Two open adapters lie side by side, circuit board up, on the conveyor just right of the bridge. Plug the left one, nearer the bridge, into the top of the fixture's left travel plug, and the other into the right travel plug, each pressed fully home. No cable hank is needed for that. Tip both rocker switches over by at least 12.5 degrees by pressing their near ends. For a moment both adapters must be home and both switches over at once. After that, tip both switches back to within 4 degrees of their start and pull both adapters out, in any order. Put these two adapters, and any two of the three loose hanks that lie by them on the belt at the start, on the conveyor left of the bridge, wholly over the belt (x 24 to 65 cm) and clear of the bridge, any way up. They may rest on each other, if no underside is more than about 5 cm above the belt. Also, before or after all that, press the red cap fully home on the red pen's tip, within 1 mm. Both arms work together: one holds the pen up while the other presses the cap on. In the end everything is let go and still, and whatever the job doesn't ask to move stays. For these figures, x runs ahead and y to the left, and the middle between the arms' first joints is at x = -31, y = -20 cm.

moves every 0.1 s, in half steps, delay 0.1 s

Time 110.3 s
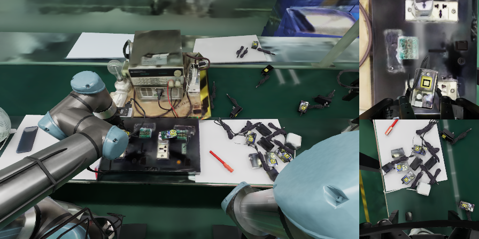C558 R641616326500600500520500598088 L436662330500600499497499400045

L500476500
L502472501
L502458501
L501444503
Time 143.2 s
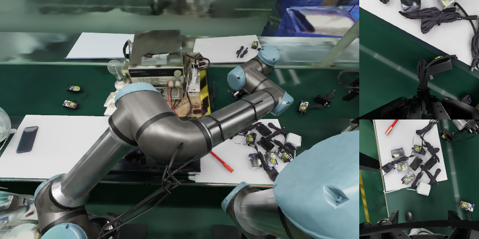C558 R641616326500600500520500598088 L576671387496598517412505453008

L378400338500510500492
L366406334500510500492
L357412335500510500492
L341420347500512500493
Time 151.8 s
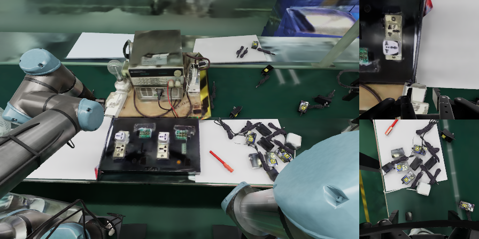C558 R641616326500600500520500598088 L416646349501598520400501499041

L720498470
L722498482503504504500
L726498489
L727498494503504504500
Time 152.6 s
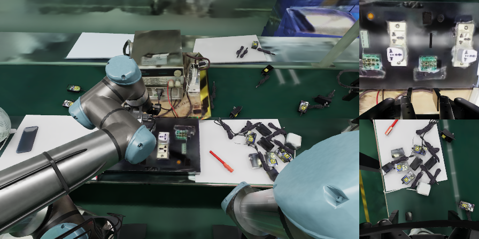C558 R641616326500600500520500598088 L469646344499598522400499502041

L731498496503504504500
L731500496503504504500
L732500499503504504500
L731502501503504504500
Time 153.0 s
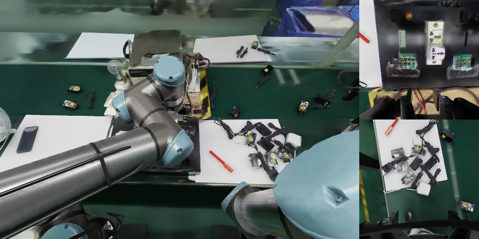C558 R641616326500600500520500598088 L496645344498597523400497504041

L728508519503504504500
L723514537503504504500
L704528572503504504535
L687540604502506505535
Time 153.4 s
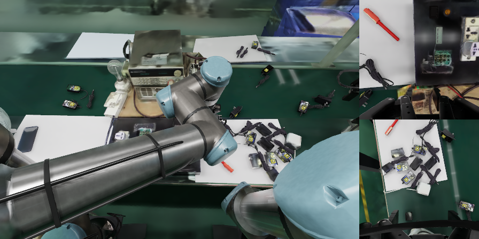C558 R641616326500600500520500598088 L523646346497597524400495505041

L649552641502506505535
L619562668502506505535
L585570690503504504523
L562574703503504504508
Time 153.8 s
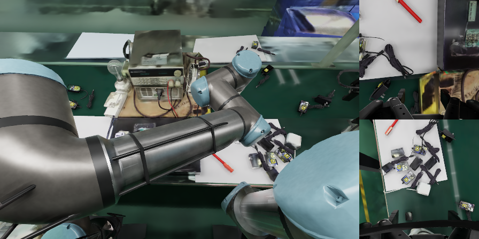C558 R641616326500600500520500598088 L543651361496597525400493507072

L545578710503504504500
L536578714503504504500
L530576708503504504500
L525574699
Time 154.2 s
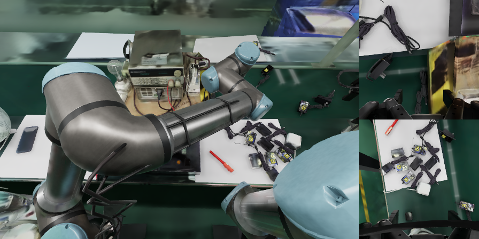C558 R641616326500600500520500598088 L550660385495596526401492509076

L521566677501504503500
L517558654
L512546618
L509536586501502503500
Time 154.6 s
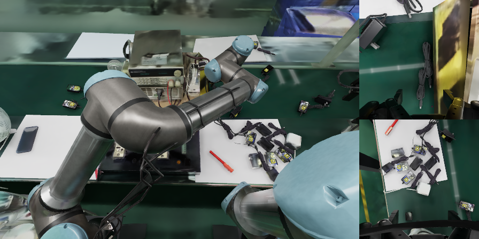C558 R641616326500600500520500598088 L553667407494596527401491510076

L505524555
L503516533
L500510518
L500506509
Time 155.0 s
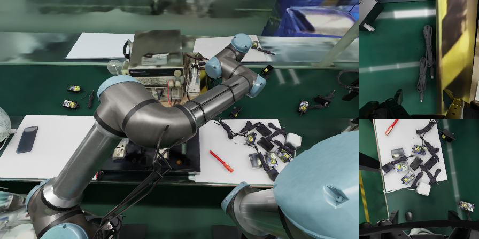C558 R641616326500600500520500598088 L554670415493596527401490511076

L499504506
L498504504
L499504502
hold
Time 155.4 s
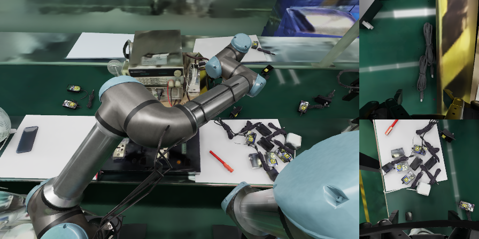C558 R641616326500600500520500598088 L554671416493596527401490511076

hold
hold
hold
hold
L498512504500500500460
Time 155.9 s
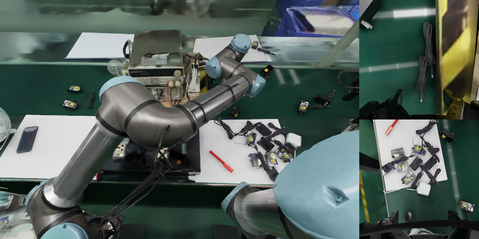C558 R641616326500600500520500598088 L554671416493596527401490511076

L497524505500500500460
L493548512500500500460
L492570516
L492572516500500500469
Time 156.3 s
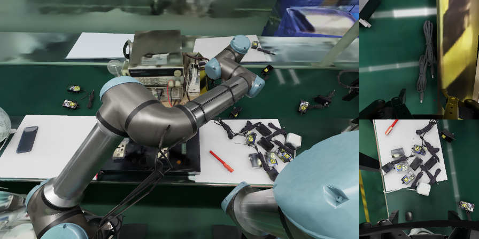C558 R641616326500600500520500598088 L553674417493596527401490511056

L492570516500500500484
L492562514
L495556513
L496550512
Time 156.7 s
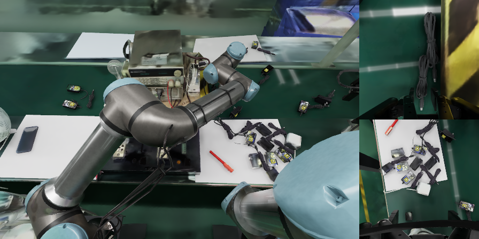C558 R641616326500600500520500598088 L552682419493596528401490511033

L497544510
L498532508
L499520506
L500510504
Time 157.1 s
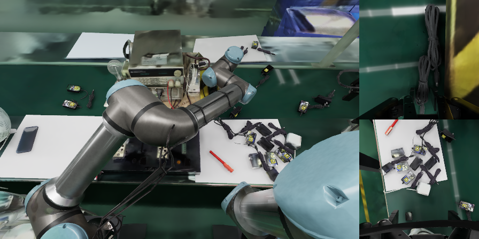C558 R641616326500600500520500598088 L552687420493596527401490511033

L499504502
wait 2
L500500500
L501502498
hold
L501504498
L501504498
L500506500
L500506500
L500506500
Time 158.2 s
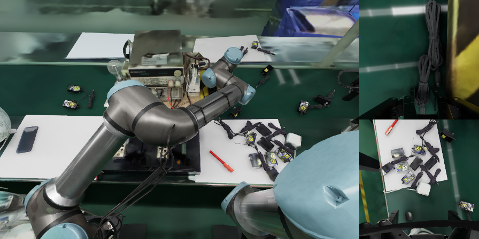C558 R641616326500600500520500598088 L552688420493596527401490511033

L500506500
L500504500
L500500500
hold
L500498500
hold
L500498500500500500468
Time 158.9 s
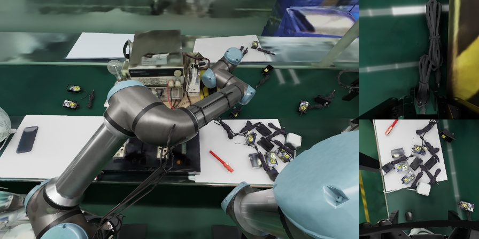C558 R641616326500600500520500598088 L552689420493596528401490511033

L500498500500500500468
L500498500500500500468
hold
L500498500500500500480
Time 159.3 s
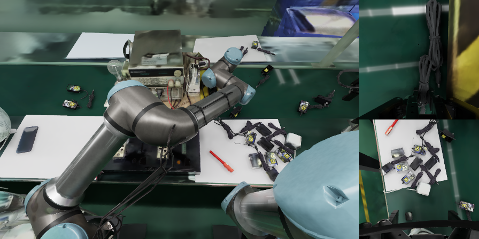C558 R641616326500600500520500598088 L552689420493596527401490511015

L500498500500500500492
L500498500500500500492
L500498500500500500492
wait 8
L502486496
L502472492
L504438480
L505408469
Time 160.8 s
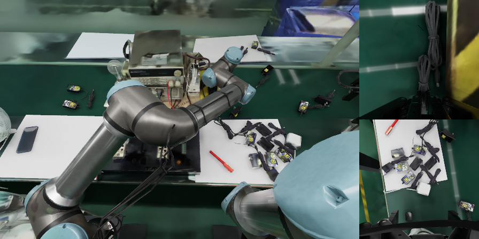C558 R641616326500600500520500598088 L552687420493596527401490511009

L502392437
L498382410
L489390367500498500492
L482400334
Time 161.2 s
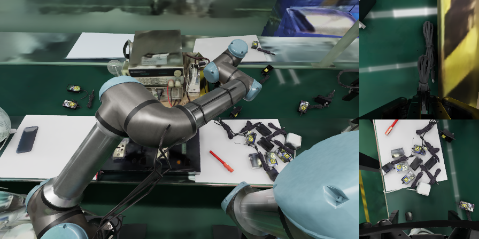C558 R641616326500600500520500598088 L553675414494596528401490511009

L477410309500496500492
L471416294
L469420286500494500492
L466422283
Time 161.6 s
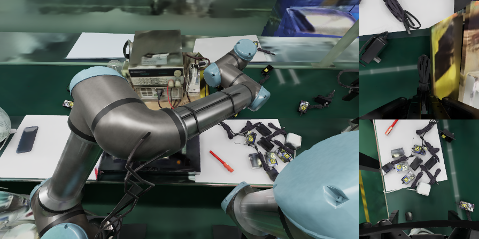C558 R641616326500600500520500598088 L551663393493596527401490510009

L454424285
L443426288500494500492
L412432304
L381436319499494502492
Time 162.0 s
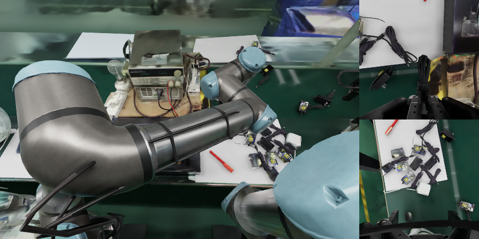C558 R641616326500600500520500598088 L546653367493596527401491508009

L345450354499494502492
L314462385499494502492
L292478423500494500492
L278488452
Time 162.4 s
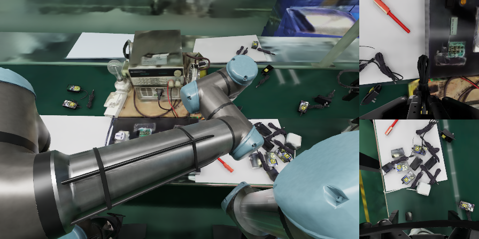C558 R641616326500600500520500598088 L529645348492596527401490505009

L272496474500494500492
L268502485
L267504491
L265504495499496502492
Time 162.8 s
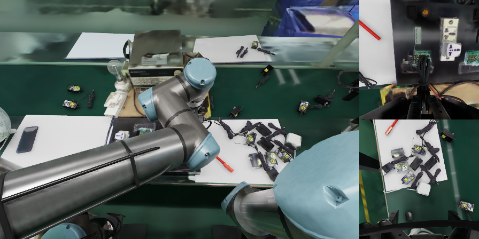C558 R641616326500600500520500598088 L502644344492596527400491503009

L264504497500496500492
L264504497500494500492
L264506497
L266506498
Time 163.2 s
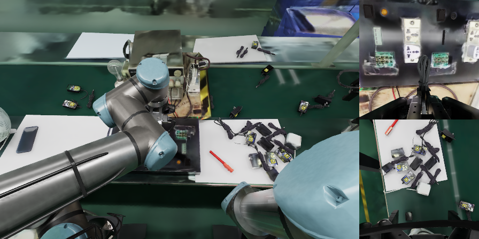C558 R641616326500600500520500598088 L474644344491596527400491501009

L266506498499496502492
L266504498499496502492
L266506502499494502492
L266506509
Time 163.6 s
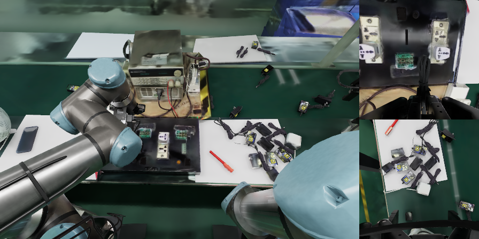C558 R641616326500600500520500598088 L446644345491596527400490500009

L273510531
L278514552500494500492
L294520585
L309524616
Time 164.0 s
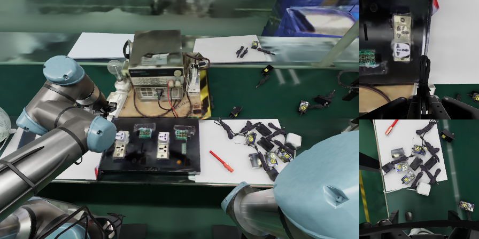C558 R641616326500600500520500598088 L419645348490596526401490497009

L335528648500494500492
L354534672
L376538690
L391542700500494500492
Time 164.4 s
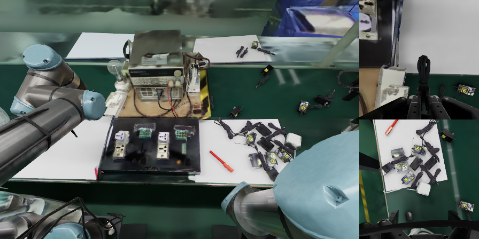C558 R641616326500600500520500598088 L399647364489596526401490495009

L403558700
L413572694
L431610658
L448644624
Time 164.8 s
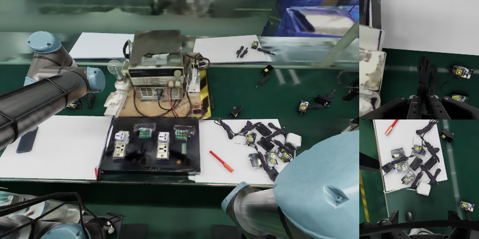C558 R641616326500600500520500598088 L387653388489596526401490493009

L467664580
L480674546
L488654523
L494634508
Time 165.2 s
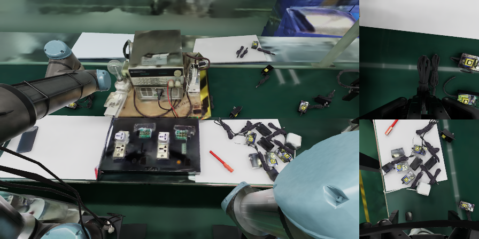C558 R641616326500600500520500598088 L382670400489596526401490493009

L497606501
L499584497
L499558497
L500538496
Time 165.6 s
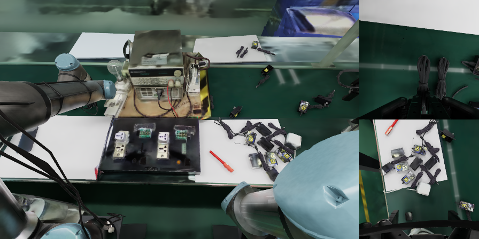C558 R641616326500600500520500598088 L381683401489596527401490493009

L500524496
L500516496
L500510496
L500508496
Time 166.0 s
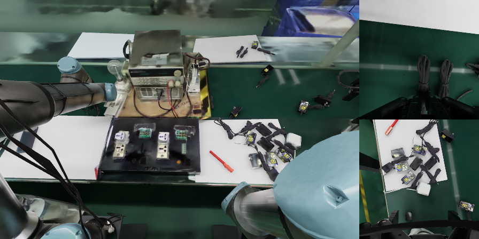C558 R641616326500600500520500598088 L381686401489596527401490493009

L499508497
L499506497
hold
hold
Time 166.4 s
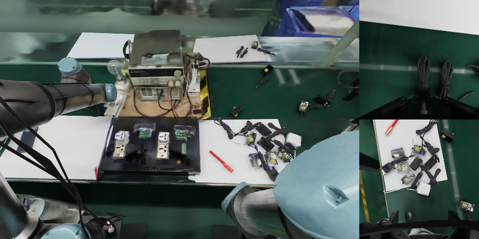C558 R641616326500600500520500598088 L381687401489596526401490493009

hold
hold
L500498500500498500537
L500498500500498500537
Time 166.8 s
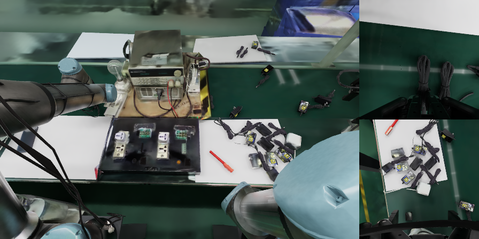C558 R641616326500600500520500598088 L381687401489596526401490493009

L500498500500498500537
L500498500500498500537
L501498503500500500527
L501496503500500500513
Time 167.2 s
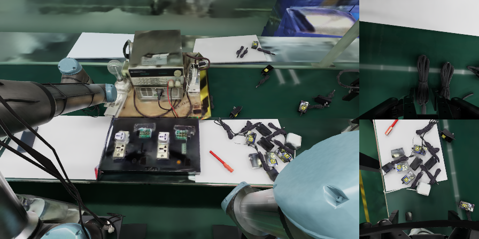C558 R641616326500600500520500598088 L381687401489596526401490492039

L501496503
L501496503
hold
hold
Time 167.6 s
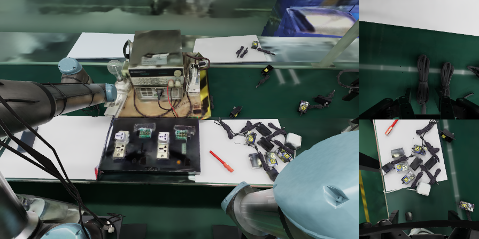C558 R641616326500600500520500598088 L381687401489596525401490492046

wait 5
L500490500
L500478500
L500446500
L500414500
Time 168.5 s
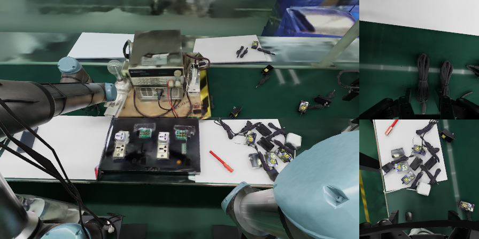C558 R641616326500600500520500598088 L381686401489596526401490492046

L500374500
L500344500
L491336484500500500540
L480336469500500500540
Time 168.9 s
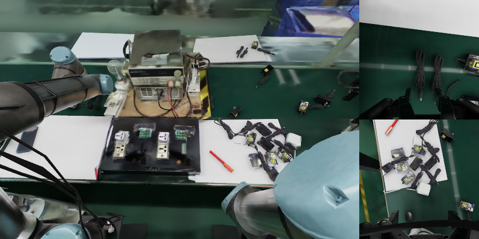C558 R641616326500600500520500598088 L381673401489596526401490492046

L457354432500500500540
L436370403500500500540
L425390385500500500530
L420406374500500500516
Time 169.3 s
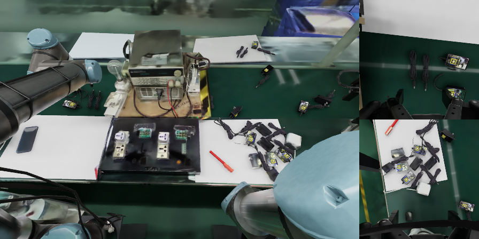C558 R641616326500600500520500598088 L377654395489596526401490492079

L428424385
L437436396
L452454420
L464466440
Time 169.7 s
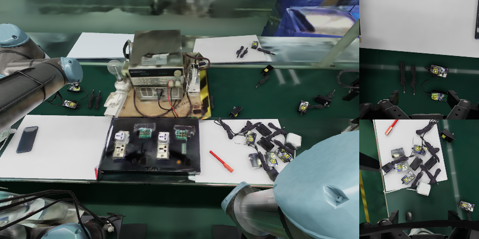C558 R641616326500600500520500598088 L368643381489596526401490492088

L476480460
L485490476
L491496486
L496500491
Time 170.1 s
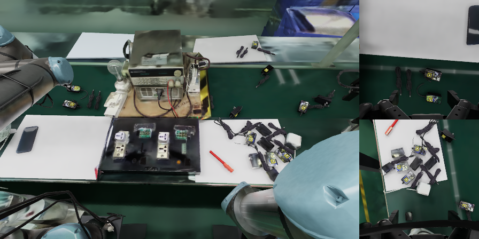C558 R641616326500600500520500598088 L365640376488596527401490492088

L498502495
L500502496
L499502497
hold
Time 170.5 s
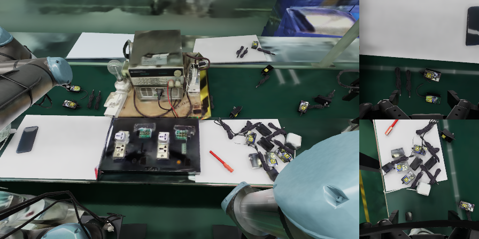C558 R641616326500600500520500598088 L364640375489596526401490492088

hold
hold
hold
hold
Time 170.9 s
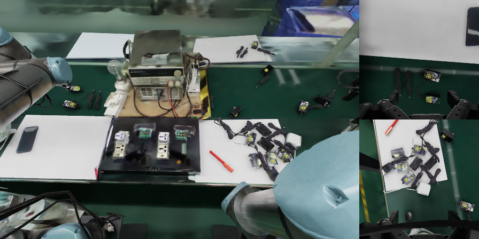C558 R641616326500600500520500598088 L364640375489596526401490492088

hold
hold
hold
hold
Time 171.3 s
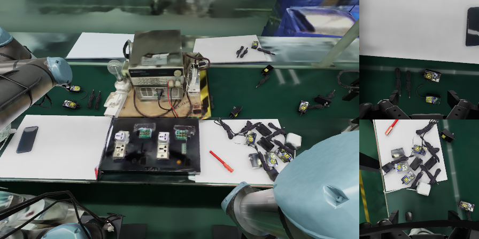C558 R641616326500600500520500598088 L364640375489596526401490492088

hold
hold
hold
hold
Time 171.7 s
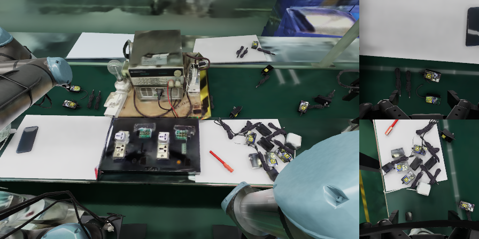C558 R641616326500600500520500598088 L364640375489596526401490492088

done
